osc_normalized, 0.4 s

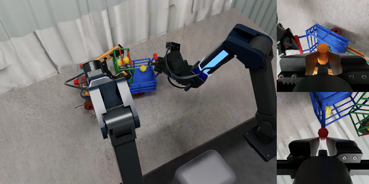R 472 -115 174, 89 -7 -44, 29 84 46, 17. L 415 75 198, 28 -69 -67, 24 73 -64, 22. Camera -169 354 1037, 51 -29 -81, -51 -86 -1

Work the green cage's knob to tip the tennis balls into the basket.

[0.000, 0.002, 0.001, 0.000, 0.000, 0.000, 1.00, 0.000, 0.000, 0.000, 0.000, 0.000, 0.000, 1.00]
